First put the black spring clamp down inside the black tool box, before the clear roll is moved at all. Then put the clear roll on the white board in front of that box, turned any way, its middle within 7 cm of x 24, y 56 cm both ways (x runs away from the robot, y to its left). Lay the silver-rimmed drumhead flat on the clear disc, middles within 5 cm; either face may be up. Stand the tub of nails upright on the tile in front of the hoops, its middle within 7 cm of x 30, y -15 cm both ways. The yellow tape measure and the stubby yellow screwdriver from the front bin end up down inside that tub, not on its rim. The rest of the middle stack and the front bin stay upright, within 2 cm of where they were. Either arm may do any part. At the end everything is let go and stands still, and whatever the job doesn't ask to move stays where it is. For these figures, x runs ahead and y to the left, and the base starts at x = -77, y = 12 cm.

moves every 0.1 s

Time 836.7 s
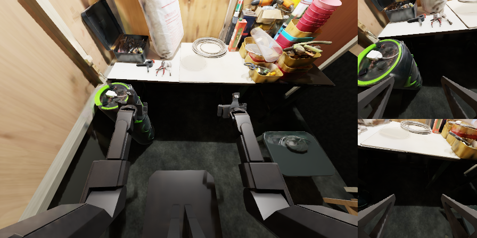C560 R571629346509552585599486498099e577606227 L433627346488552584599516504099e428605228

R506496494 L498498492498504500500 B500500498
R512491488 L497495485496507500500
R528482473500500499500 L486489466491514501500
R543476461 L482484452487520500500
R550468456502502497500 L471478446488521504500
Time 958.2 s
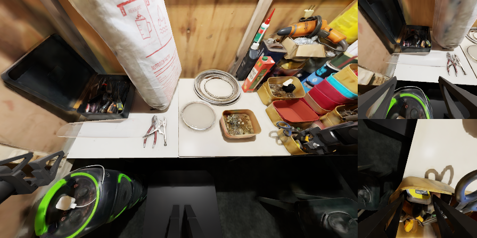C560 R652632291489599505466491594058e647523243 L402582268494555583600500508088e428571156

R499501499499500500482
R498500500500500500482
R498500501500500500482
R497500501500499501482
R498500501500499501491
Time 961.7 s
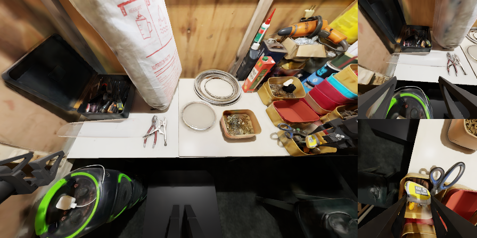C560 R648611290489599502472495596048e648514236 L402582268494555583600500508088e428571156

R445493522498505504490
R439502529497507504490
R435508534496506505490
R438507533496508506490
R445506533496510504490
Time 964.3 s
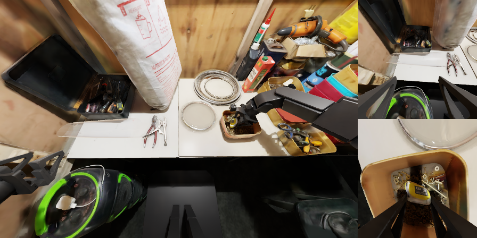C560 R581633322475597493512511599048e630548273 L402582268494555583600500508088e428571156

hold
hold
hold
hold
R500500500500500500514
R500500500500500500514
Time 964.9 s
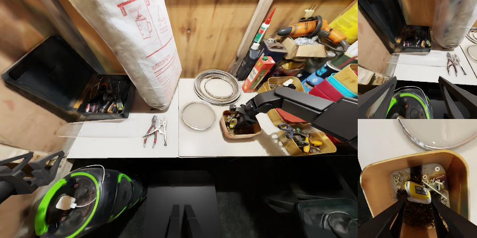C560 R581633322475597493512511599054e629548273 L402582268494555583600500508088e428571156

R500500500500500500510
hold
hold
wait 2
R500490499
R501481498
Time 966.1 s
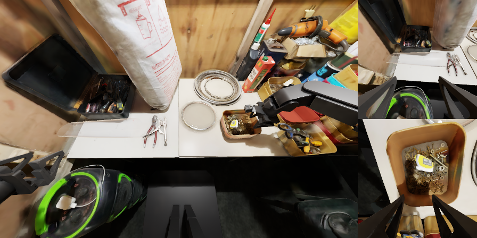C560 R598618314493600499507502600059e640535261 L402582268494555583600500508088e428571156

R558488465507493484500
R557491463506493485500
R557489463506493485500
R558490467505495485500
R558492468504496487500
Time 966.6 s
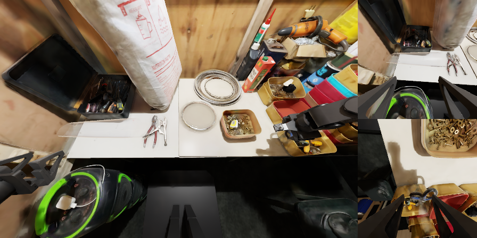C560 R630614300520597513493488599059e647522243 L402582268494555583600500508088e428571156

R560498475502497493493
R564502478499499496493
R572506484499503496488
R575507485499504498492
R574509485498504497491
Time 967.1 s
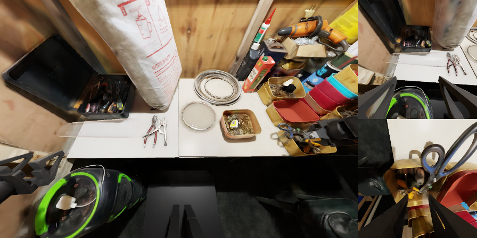C560 R659617295522596517488486598043e648515237 L402582268494555583600500508088e428571156

R572509485498504496495
R555514491498504498500
R540520495498504498500
R520521500
R511516498e499516505
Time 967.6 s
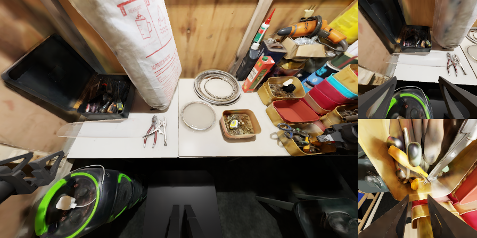C560 R679623294525596515490487599039e648520240 L402582268494555583600500508088e428571156

R508506496e500508499
R504501498
R501498501
R501498501
R501498501
R501498501
hold
hold
R501498501
R501498501
R501498501
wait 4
R500503500
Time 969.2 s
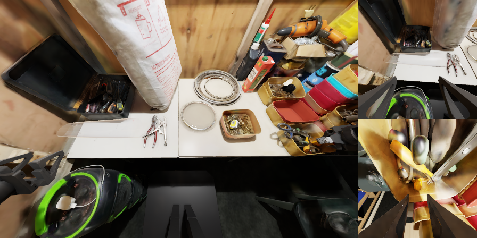C560 R681625293526596513491489599039e648523240 L402582268494555583600500508088e428571156

R501507501500502500500
R503513501
R501520504500502501500
R500522503
R502520501
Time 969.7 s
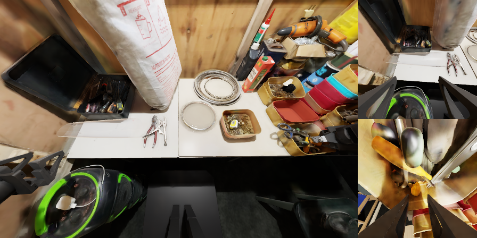C560 R682630295525596514495487599039e647527243 L402582268494555583600500508088e428571156

R505518498
R505518496
R502515496
R500512496
R500508497498499500495
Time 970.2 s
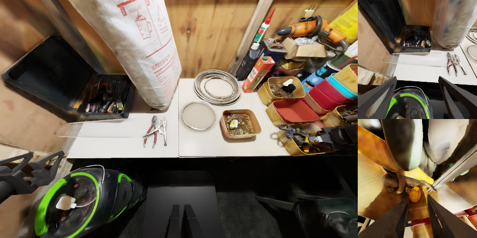C560 R684635296525596515495486599038e646531246 L402582268494555583600500508088e428571156

R499506496498499500495
R499506496498499499490
R498505496498499500490
R498505497499499500490
R498506496499499499490
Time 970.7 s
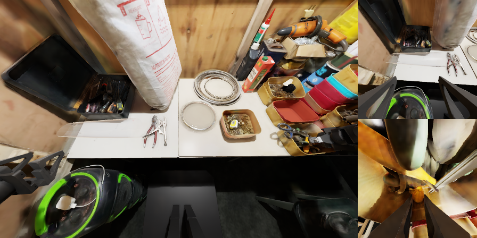C560 R684635295525596514495487599024e646532246 L402582268494555583600500508088e428571156

R497504498499500500490
R497504498499500500490
R497504499499499500505
R497504499
R496501498
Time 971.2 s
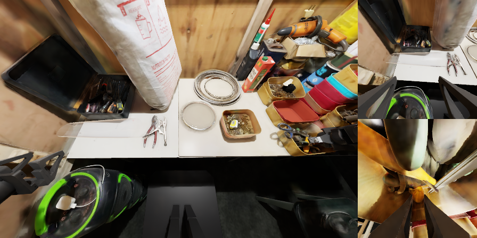C560 R684635296526596514495487599023e646531246 L402582268494555583600500508088e428571156

R495497498
R494487496
R493478495
R494467495
R496462493
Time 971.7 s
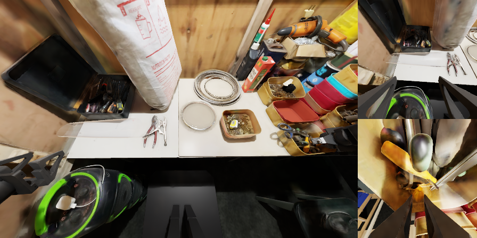C560 R681629292525596511494490599023e647526243 L402582268494555583600500508088e428571156

R496467496
R496475498
R496486501
R499491503
R502493502
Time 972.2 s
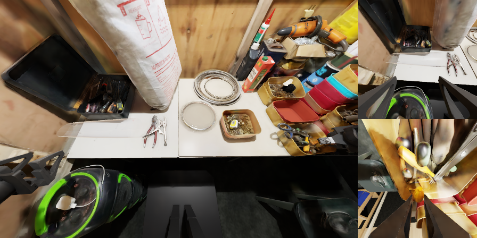C560 R679623290525596511493490599023e648520239 L402582268494555583600500508088e428571156

R503492502
R503492502
R503492502
R502494501
R502496500
hold
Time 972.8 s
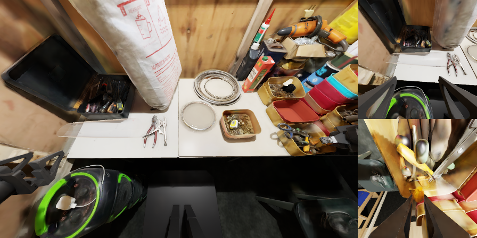C560 R680621291526596512494489599023e648519238 L402582268494555583600500508088e428571156

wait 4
R493496500
R486491500
R468486502
R453483504
R438487510501497502500
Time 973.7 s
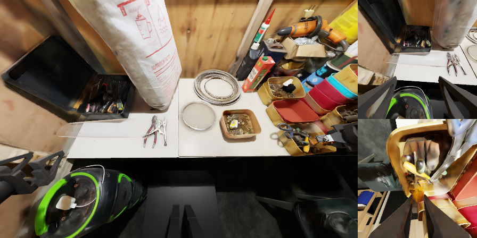C560 R667616290527596510497490599023e649515235 L402582268494555583600500508088e428571156

R432492514501497502500
R431495518501498503500
R430498522502499504500
R431504532503502507500
R434506537503506509500
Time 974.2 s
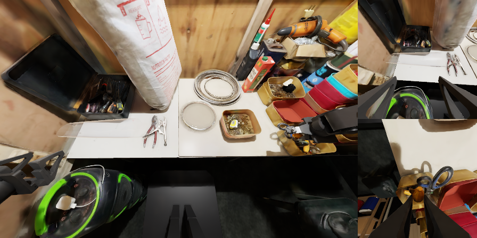C560 R636614297523597509505490599023e648521239 L402582268494555583600500508088e428571156

R441506543504510509500
R444507545505512510500
R448509544504513509500
R449510542503513508500e484542530
R453519536502509507500e481544528
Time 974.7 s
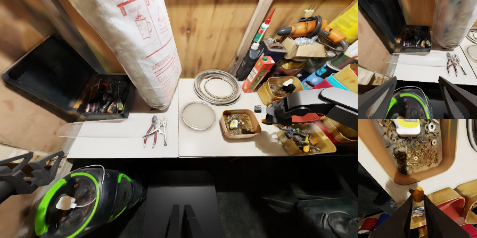C560 R609616318511599512529485595023e642538253 L402582268494555583600500508088e428571156

R456530529502506506500
R473542510498503502500
R483543503
R494533498
R498524496
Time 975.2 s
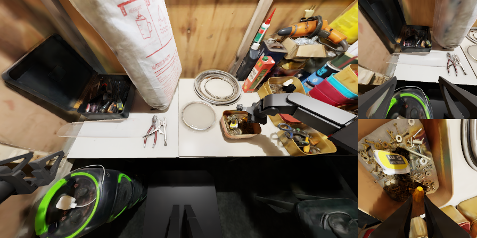C560 R599629324507599513533485593023e636550260 L402582268494555583600500508088e428571156

R499514497
R498510497
R496509497
R496509497
R497507497
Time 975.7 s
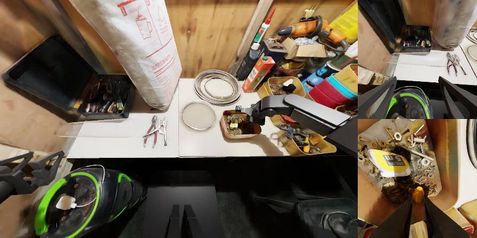C560 R598632324507599512533486593023e635552261 L402582268494555583600500508088e428571156

R499503498
hold
hold
R500501500500500500514
R500501500500500500514
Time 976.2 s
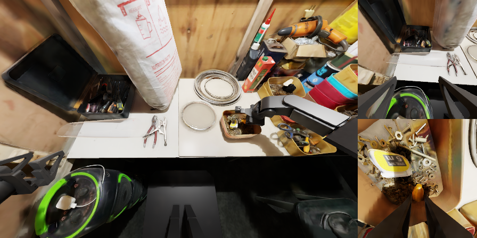C560 R598632324508599512533486593031e635552261 L402582268494555583600500508088e428571156

R500501499500500500509
hold
hold
hold
R499493499
R499487499
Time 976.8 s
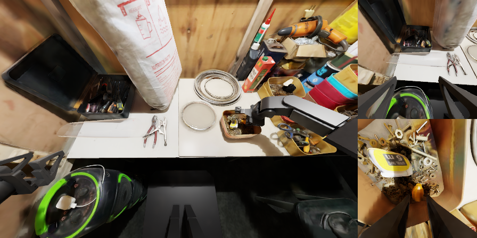C560 R598632323508599511533487594035e635551260 L402582268494555583600500508088e428571156

R500469497
R503453496
R507442494
R505435496504500500500
R502446498504499500500
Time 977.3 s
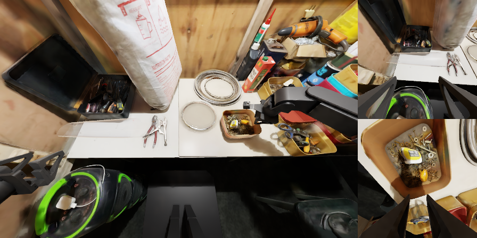C560 R598613316508599508533490594035e640543256 L402582268494555583600500508088e428571156

R502461500504499500500
R500478501503500501500
R502486504
R503490505
R503490505
R503490505
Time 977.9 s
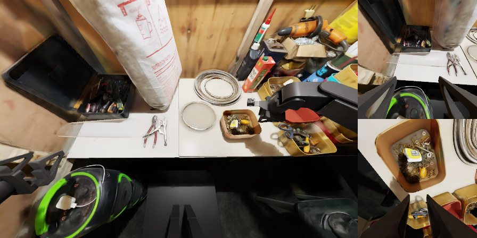C560 R598608315507599509533489594035e642539254 L402582268494555583600500508088e428571156

R503490505
R503492503
R502496501
R500498501
hold
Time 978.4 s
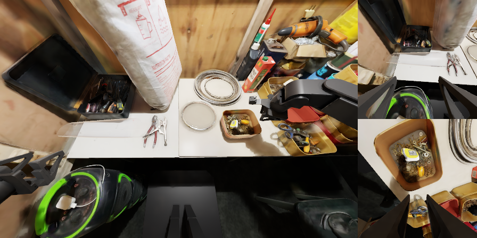C560 R598606316507599511533488594035e642538253 L402582268494555583600500508088e428571156

hold
hold
hold
R510501493502497496500
R521502485504494493500
R540504470506489487494
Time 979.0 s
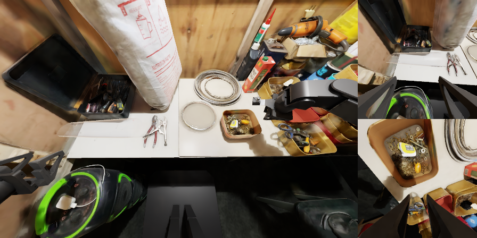C560 R604604316513597520526478594034e644534249 L402582268494555583600500508088e428571156

R551509459506486483494
R551510452505486483488
R549509454506485483489
R547511452504486485488
R549514451502487485492
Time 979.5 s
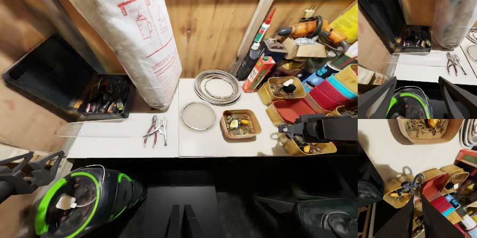C560 R631605300533583545491456589013e649513234 L402582268494555583600500508088e428571156

R554517463499492490494
R558521472495498496500
R570518486498501496500
R575518486497502496500
R578517485496502495500
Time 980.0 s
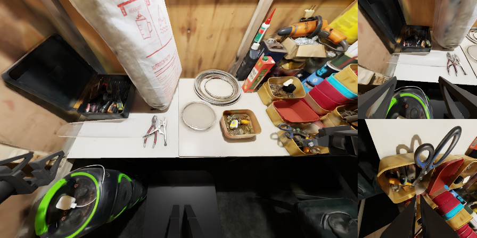C560 R658612294532582548483455588008e648506233 L402582268494555583600500508088e428571156

R576517487497503495500
R562521491497503496495
R546528496496502497495
R529533502497501499500
R523531506
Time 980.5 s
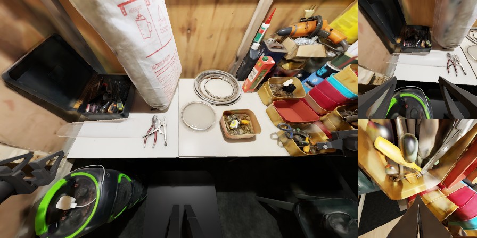C560 R680622294535582545483459590000e649515235 L402582268494555583600500508088e428571156

R522524506
R521518509
R518510505
R514506501
R511503499
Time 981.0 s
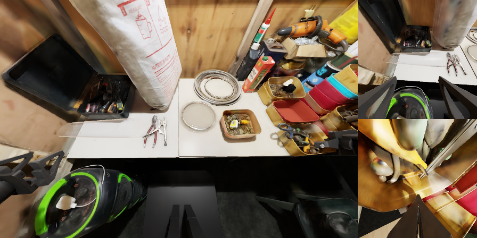C560 R687627297535583544484459590000e648524237 L402582268494555583600500508088e428571156

R510503500
R510504499
R510503497
R508503497
R507504497
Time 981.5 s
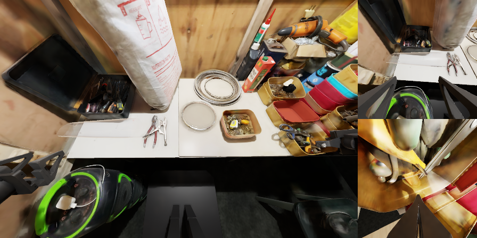C560 R689627298535582545484458589000e648524238 L402582268494555583600500508088e428571156

R506504497
R505504496
R505504496
R504504496
R504503496
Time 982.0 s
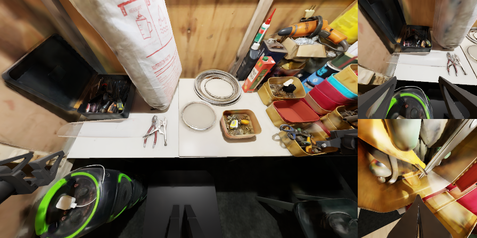C560 R689627298535582545483458589000e648525238 L402582268494555583600500508088e428571156

R503503496
R503503497
R502503497
R501502497
R500502498
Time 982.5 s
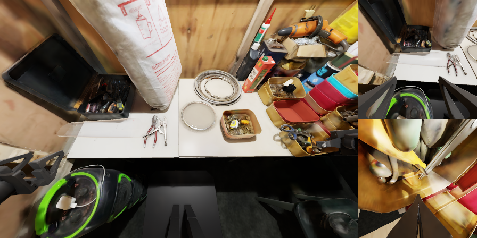C560 R690627298536582545483458589000e648525238 L402582268494555583600500508088e428571156

hold
R498501499
R497500499
R491499499
R487498499
R478490496
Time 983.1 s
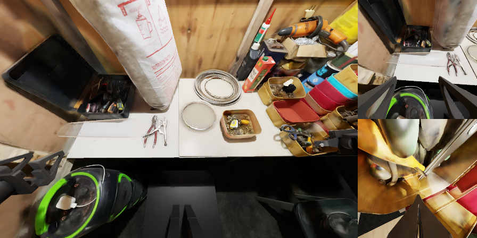C560 R688627298538581545484458589000e648523238 L402582268494555583600500508088e428571156

R475481490
R473475481
R469475476499498502500
R464476466498497503500
R463476456498497503500
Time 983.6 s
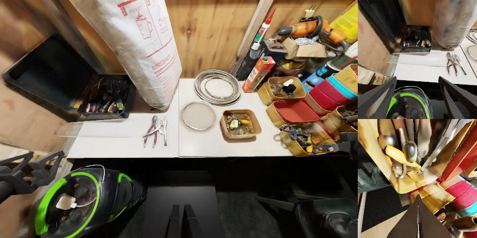C560 R679614288539579547484456588000e648507234 L402582268494555583600500508088e428571156

R470481459497498503500
R474488467496498503500
R481495484498499503500
R486501490498499503500
R493500495
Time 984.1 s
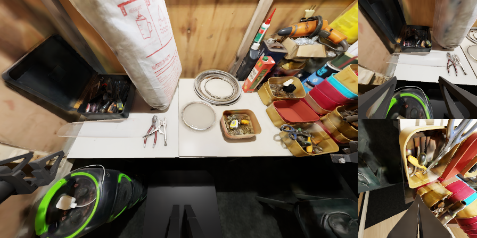C560 R673609279537581546483458589000e647497233 L402582268494555583600500508088e428571156

R495500494
R494500495
R494500495
R496499496
R498499497
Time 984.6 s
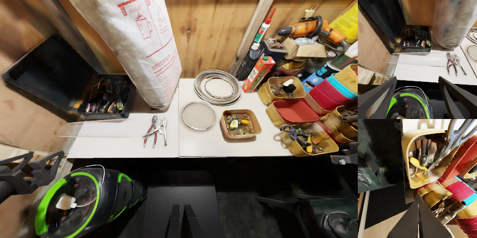C560 R671609278537581545483458589000e646497233 L402582268494555583600500508088e428571156

hold
hold
hold
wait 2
R493499505497501505500
R485498510495502510500
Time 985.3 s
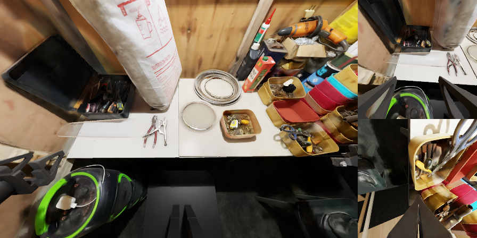C560 R669611275533586539487464592000e646497232 L402582269494555583600500508088e428571156

R473492529496502516500
R465490536493502521500
R462487546495502522500
R461491547495504523500
R464494545495504522500
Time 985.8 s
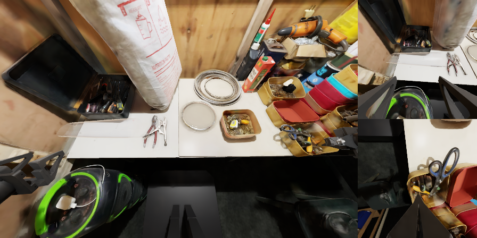C560 R650609285498599515503485599000e647502231 L402582268494555583600500508088e428571156

R467493547496505521500
R477497550499504514500
R485503555503503508500
R490508548503502504500
R493511544504502502500
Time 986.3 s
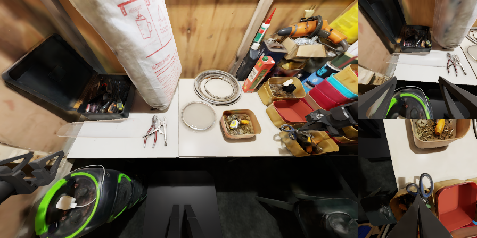C560 R640611303481598510508492599000e648524237 L402582268494555583600500508088e428571156

R497509529503502501500
R499508516503502501500
R502503508
R503501505
R501500505
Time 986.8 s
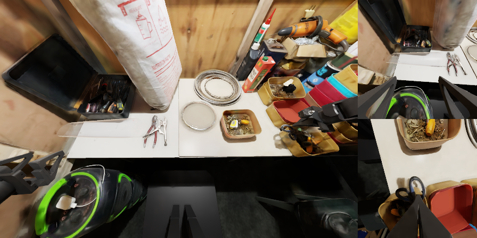C560 R639614308480597512510489599000e647529241 L402582268494555583600500508088e428571156

R500500504
R500500504
R500499505
R500500503
R499500504
R499500503
